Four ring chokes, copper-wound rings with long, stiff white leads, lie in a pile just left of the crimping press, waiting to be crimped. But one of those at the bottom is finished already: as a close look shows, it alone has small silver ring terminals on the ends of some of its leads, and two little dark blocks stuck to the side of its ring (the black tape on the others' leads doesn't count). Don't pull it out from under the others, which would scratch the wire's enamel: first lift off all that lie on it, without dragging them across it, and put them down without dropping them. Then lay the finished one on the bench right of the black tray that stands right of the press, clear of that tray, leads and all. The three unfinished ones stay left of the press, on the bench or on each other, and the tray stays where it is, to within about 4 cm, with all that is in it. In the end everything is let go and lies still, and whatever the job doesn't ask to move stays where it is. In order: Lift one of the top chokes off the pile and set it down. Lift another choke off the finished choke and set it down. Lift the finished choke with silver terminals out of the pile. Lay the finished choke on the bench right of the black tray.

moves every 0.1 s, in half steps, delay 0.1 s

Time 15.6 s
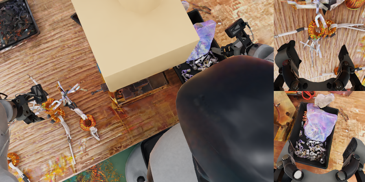C579 R584739351448561560577503564121e627724239 L399755282528594520545505411093e421656214

L502500505500506500500e504482524
L504500506501506498500e504480529
L501498507500508500500
L502498510500508500500
L505498509501508498500
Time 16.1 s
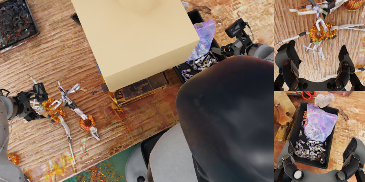C579 R584739351448561560577503564121e627724239 L401755284531593518539505408093e422654219

L500500504
Le502490510
Le502490505
hold
hold
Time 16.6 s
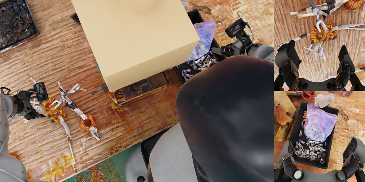C579 R584739351448561560577503564121e627724239 L401755284532593518537505407093e422653222

hold
hold
hold
hold
hold
